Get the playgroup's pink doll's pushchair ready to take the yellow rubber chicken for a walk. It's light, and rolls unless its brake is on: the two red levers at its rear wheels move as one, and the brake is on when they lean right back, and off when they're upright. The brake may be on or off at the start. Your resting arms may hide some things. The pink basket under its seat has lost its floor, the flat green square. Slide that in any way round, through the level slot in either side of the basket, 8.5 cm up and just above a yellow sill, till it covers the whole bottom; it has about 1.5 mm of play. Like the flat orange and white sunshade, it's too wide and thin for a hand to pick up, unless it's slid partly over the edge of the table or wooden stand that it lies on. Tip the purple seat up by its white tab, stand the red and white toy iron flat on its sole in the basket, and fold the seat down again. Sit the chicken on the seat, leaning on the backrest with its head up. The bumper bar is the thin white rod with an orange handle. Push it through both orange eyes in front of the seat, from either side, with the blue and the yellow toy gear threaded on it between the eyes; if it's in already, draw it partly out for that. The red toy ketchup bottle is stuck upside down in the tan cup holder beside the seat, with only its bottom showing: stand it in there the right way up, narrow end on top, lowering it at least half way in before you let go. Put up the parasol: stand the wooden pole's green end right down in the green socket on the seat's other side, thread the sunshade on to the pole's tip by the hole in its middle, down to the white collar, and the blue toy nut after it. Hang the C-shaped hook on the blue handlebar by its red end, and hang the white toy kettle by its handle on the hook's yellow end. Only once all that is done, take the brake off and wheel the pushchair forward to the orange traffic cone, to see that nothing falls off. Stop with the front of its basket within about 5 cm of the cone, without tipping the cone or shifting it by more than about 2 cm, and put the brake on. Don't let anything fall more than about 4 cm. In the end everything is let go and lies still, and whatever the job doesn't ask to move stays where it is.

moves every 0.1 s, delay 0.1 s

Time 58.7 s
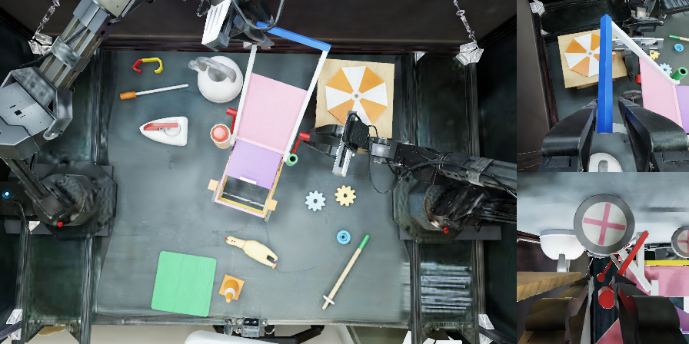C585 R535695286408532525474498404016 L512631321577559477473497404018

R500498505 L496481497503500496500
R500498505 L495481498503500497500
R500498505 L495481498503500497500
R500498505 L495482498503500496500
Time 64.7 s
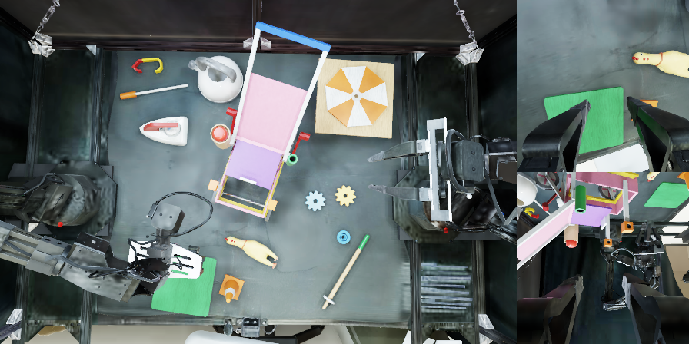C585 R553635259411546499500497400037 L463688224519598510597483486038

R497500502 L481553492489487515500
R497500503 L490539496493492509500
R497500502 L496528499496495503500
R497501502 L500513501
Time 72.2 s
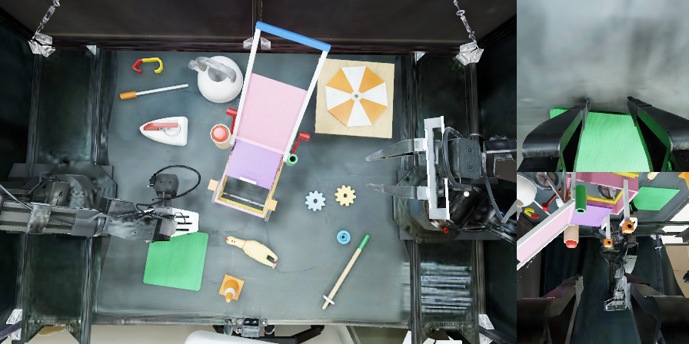C585 R552636259411546498500497400037 L450714237498600500600502500038

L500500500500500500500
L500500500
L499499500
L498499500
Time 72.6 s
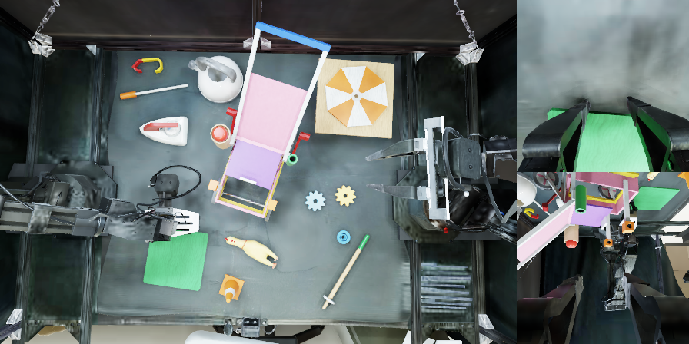C585 R552636259411546498500497400037 L451714237499600500600501500037

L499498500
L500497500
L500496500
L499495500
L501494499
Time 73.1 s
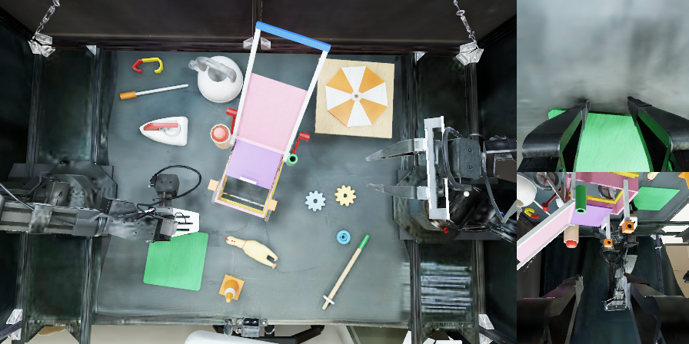C585 R552636259411546498500497400037 L450714237498600500600502500038

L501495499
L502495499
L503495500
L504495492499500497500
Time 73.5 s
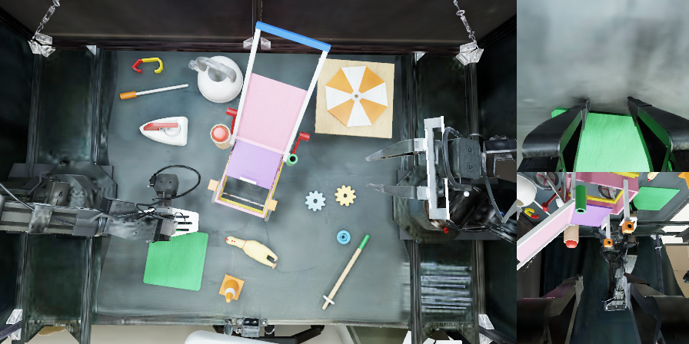C585 R552636259411546498500497400037 L450714237497600500600503500038

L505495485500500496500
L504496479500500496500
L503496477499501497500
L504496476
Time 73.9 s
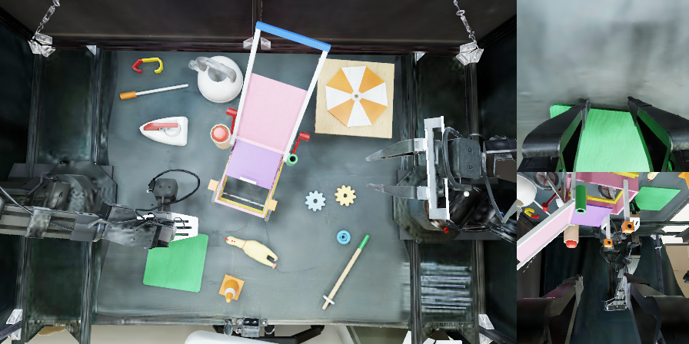C585 R552636259411546498500497400037 L450713234498600502600501501038

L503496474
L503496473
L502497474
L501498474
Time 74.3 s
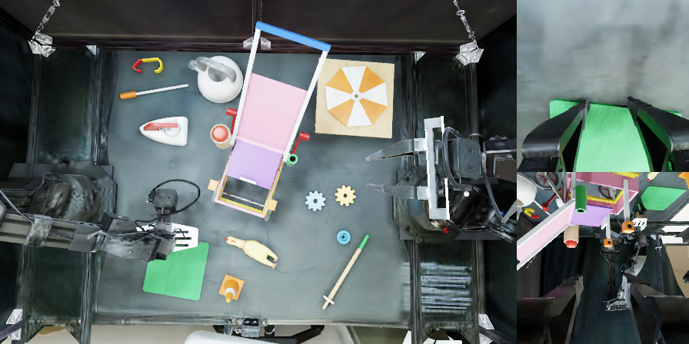C585 R552636259411546498500497400037 L450713228500600501600500500038

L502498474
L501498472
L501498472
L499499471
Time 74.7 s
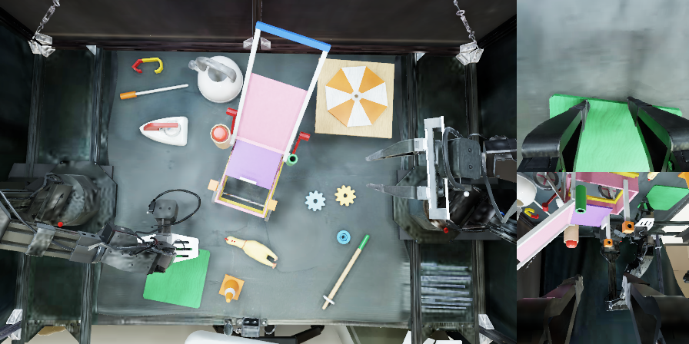C585 R552636259411546498500497400037 L451713222500600502600500501038

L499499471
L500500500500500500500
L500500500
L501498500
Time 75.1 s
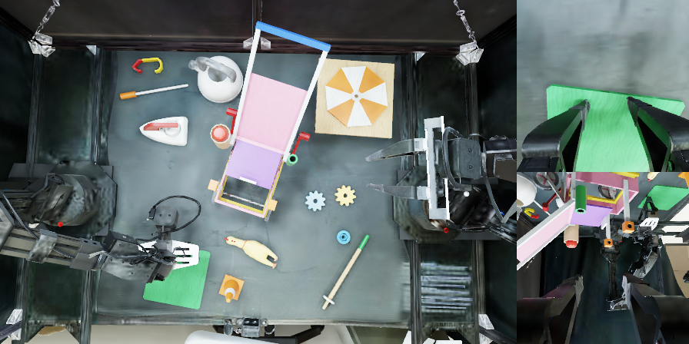C585 R552636259411546498500497400037 L451713219500600502600500500038

L500498501
L501497501
L501496501
L501496501
L501498495499499500500
L501500488498498500500
L501500482
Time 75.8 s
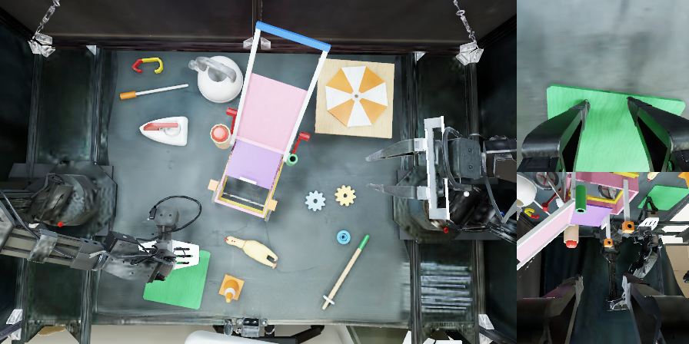C585 R552636259411546498500497400037 L451713219499600502600501500038

L500500478
L498500475
L498500474
L500500500500500500500
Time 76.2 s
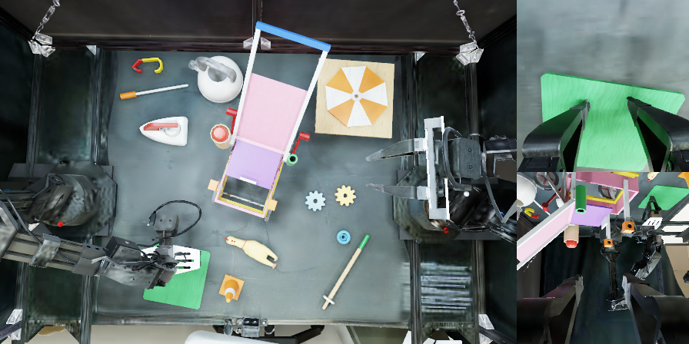C585 R552636259411546498500497400037 L452713216500600502600500503038

L500500500
L500499502
L500498502
L499497502
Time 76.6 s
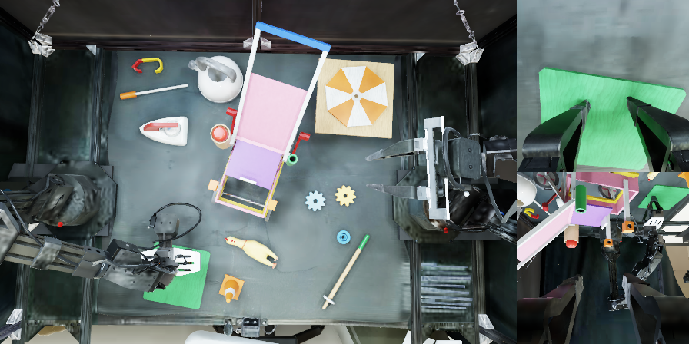C585 R552636259411546498500497400037 L452713214500600502600500502038

L499497502
L500499496499500500500
L499501489499502501500
L499500484
L497501480
L496501476
L495501474
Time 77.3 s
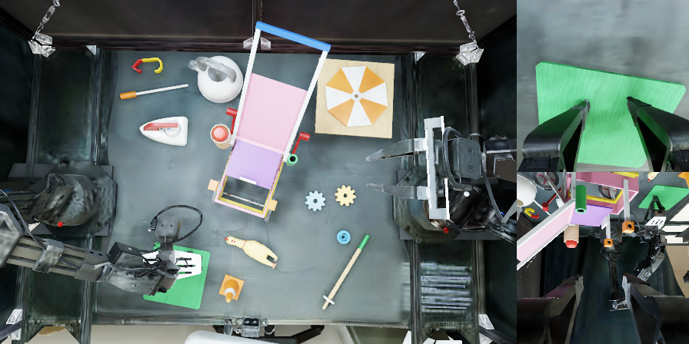C585 R552636259411546498500497400037 L452713212499600502600501503037

L494501474
L493502474
L500500500500500500500
L500500500
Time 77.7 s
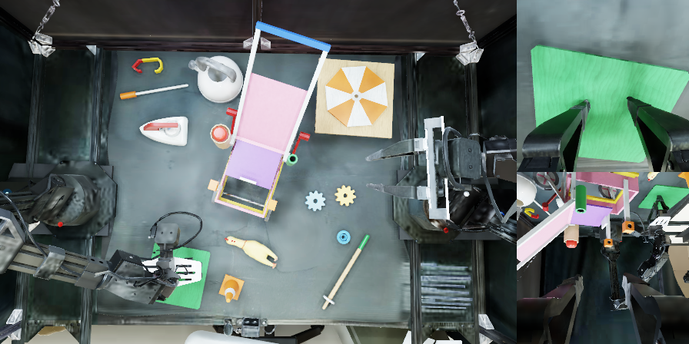C585 R552636259411546498500497400037 L452713209500600503600500503037

L500499501
L500498501
L499497502
L500496501
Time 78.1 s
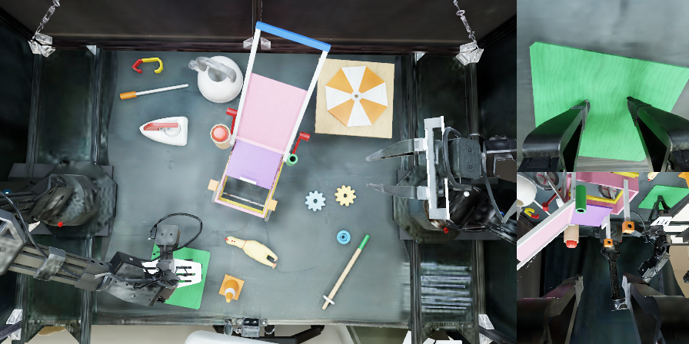C585 R552636259411546498500497400037 L452713208500600503600500502038

L499496502
L499496502
L501482506499499500500
L502468512499499499500
L501466531498499499500
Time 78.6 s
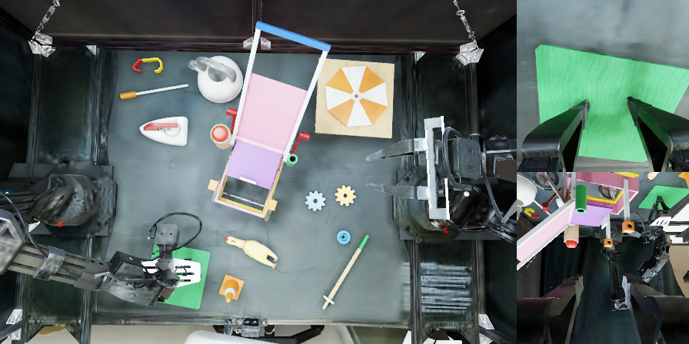C585 R552636259411546498500497400037 L451711210498600504600502502038

L498470545497500498500
L496489547497499499500
L496503539
L497511521
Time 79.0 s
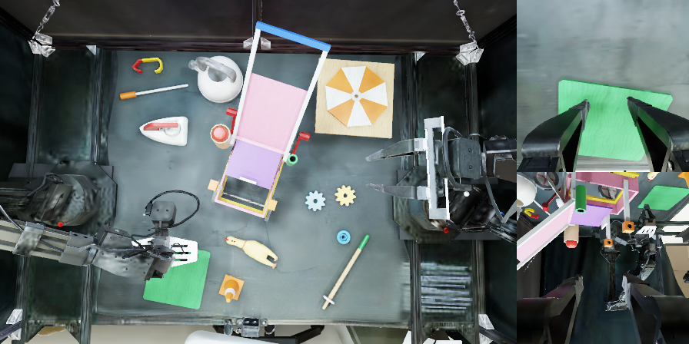C585 R552636259411546498500497400037 L450706223497600502600503501038

L499513509
L500507503
L500502502
L501497501
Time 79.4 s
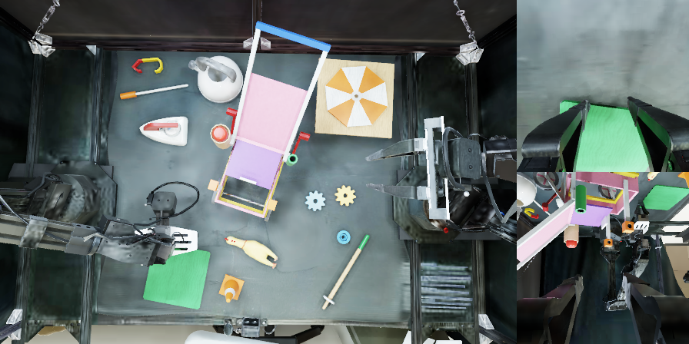C585 R552636259411546498500497400037 L450710227498600501600502501038

L502495500
L503494499
L503495500
L504494499
L504494499
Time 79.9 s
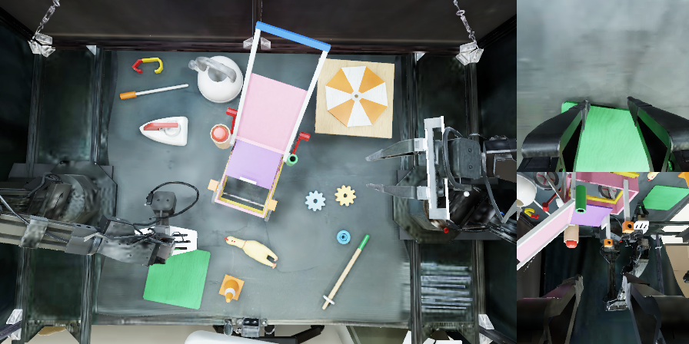C585 R552636259411546498500497400037 L449710227497600501600503501038

L504494499
L505494499499500497500
L505494499499500497500
L504495499
L504495500
L503495499
L504494499
L503495500
L503495500
L503495500
L504494500
L503495500
L503496500
L502496500
L503497500
L503496499
L502497500
L502497500
L503497500
L502497500
L502497500
L502500500
L502503500
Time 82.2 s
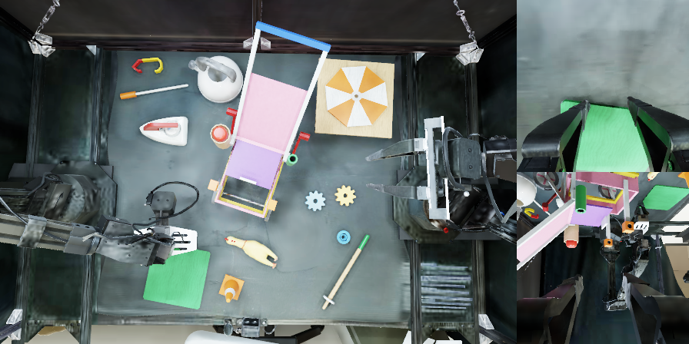C585 R552636259411546498500497400037 L450709227498600501600502501038

L502505500
L500508501
L498510501
L497510501
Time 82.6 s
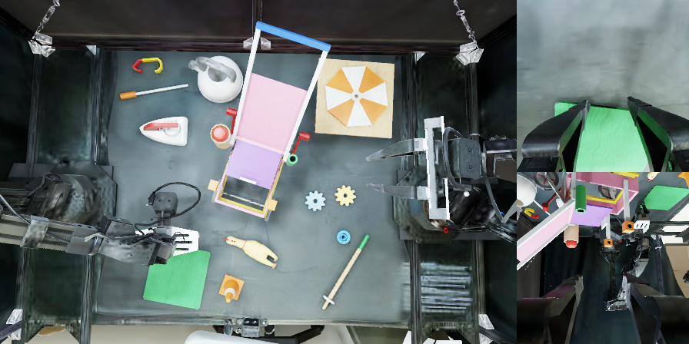C585 R552636259411546498500497400037 L451711226500600500600500501038

L497510501
L496511501501501501500
L497508501
L496508502
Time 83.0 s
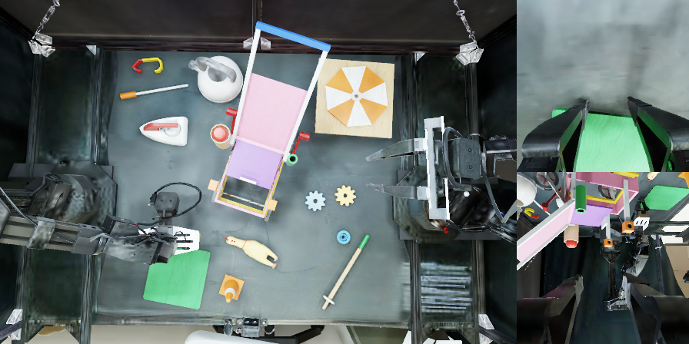C585 R552636259411546498500497400037 L451714226499600500600501501038

L500500500500500500500
L500500500
L499500500
L499499500
L498499500
L499497500
L499497500
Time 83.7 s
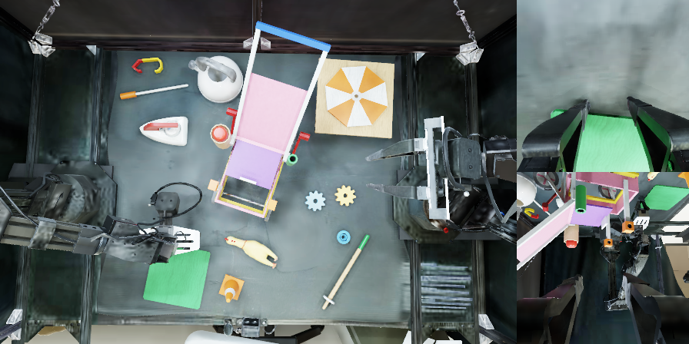C585 R552636259411546498500497400037 L451714226500600500600500500038

L500498500
L501498499
L501498492
L501498485500501500500
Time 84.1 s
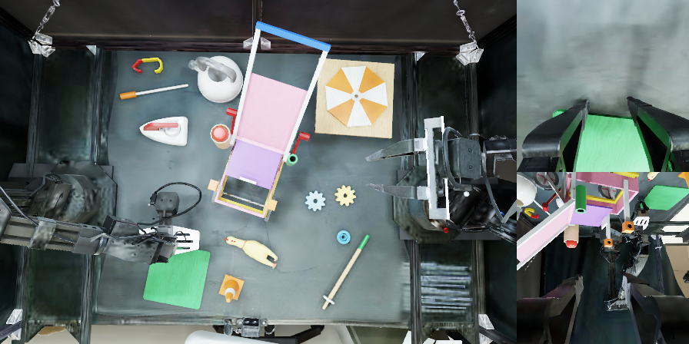C585 R552636259411546498500497400037 L451714226499600500600501501038

L502498480
L501498478
L501499478
L500500476
